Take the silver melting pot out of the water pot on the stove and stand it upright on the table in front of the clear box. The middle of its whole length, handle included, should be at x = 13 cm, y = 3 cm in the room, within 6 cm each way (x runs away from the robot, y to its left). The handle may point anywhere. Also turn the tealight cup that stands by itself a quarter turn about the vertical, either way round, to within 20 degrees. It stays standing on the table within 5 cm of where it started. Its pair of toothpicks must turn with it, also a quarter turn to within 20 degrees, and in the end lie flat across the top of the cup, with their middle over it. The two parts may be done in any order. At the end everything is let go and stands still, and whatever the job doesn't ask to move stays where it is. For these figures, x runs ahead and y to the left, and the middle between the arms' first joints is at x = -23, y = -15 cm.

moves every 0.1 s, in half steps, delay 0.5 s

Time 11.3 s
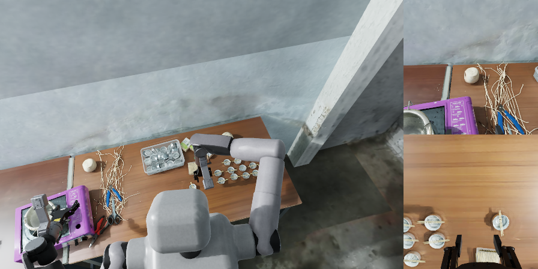C556 R494792375503599486402500479050e556690356 L342761334480559578597500524070e403738219

L444506416500486500500
L455506431500488502500
L476504463
L491500485
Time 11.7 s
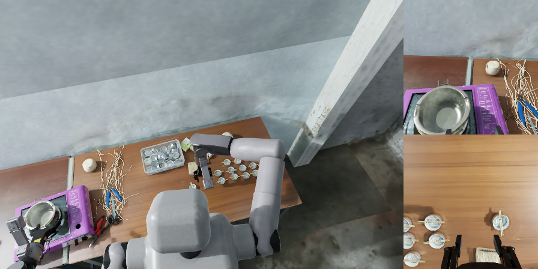C556 R494792375503599486402500479050e556690356 L327761314473559576594500534070e408734213

hold
hold
hold
hold
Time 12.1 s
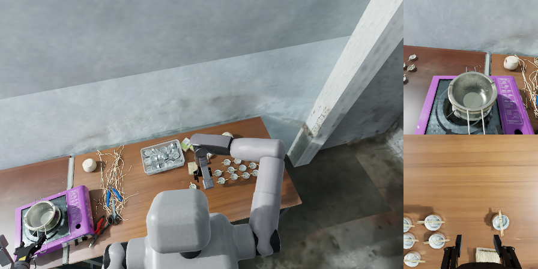C556 R494792375503599486402500479050e556690356 L317762300466559573591500542070e411732211

L501518515508500502485
L498536533515498506485
L501548539515498506490
L502542535514498503500
L500534527512498503500
L499528520510500502500
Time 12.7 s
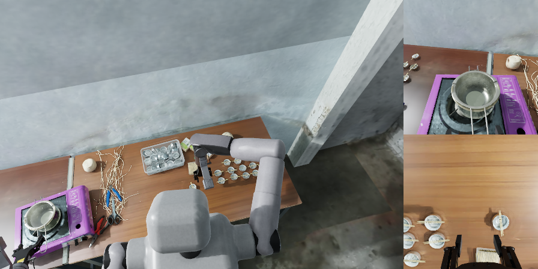C556 R494792375503599486402500479050e556690356 L316762299465558574590501543068e411732212

L500522516508500502500
L499520512
L498518510504498501500
L498516508
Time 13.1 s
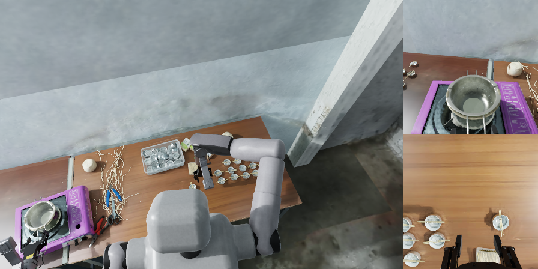C556 R494792375503599486402500479050e556690356 L316770306462549578590501544056e413739215

L499516506504500501500
L499516506
L501516506
L501508504502500500460
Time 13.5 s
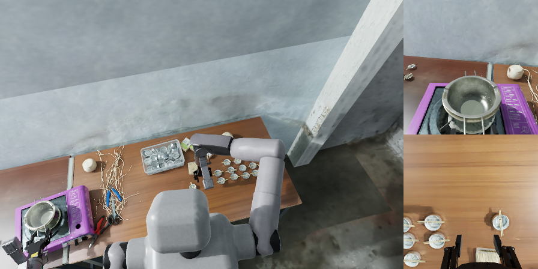C556 R494792375503599486402500479050e556690356 L316774309461545580590500544056e414743217

L500502502502500500460
L500502500500500500460
L500502500500500500465
L500502500500500500465
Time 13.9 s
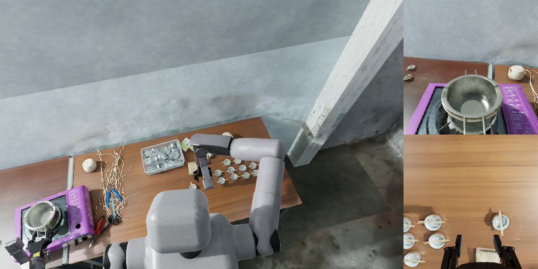C556 R494792375503599486402500479050e556690356 L315776310460543581590500544056e414745218

L500502500500500500465
hold
hold
hold
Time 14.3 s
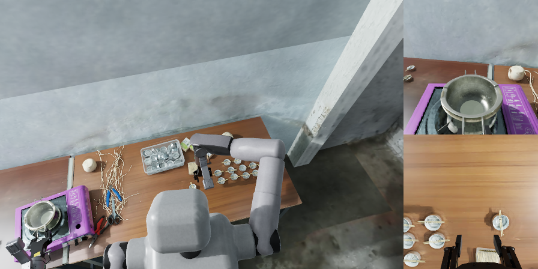C556 R494792375503599486402500479050e556690356 L315777310460542581590500544035e414745218

hold
L500482500
L500462500
L500428502
L499400506
L499388506
L499388506
L499428506
L499464506
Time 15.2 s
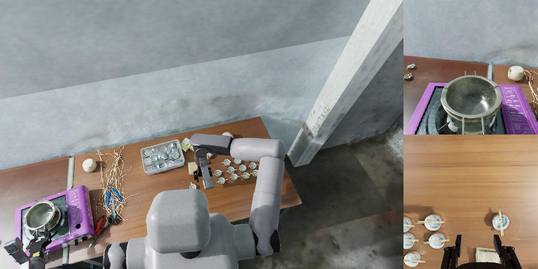C556 R494792375503599486402500479050e556690356 L315774309460544581590499545036e414744218

L501488504
L501488504
L501488504
L501488504
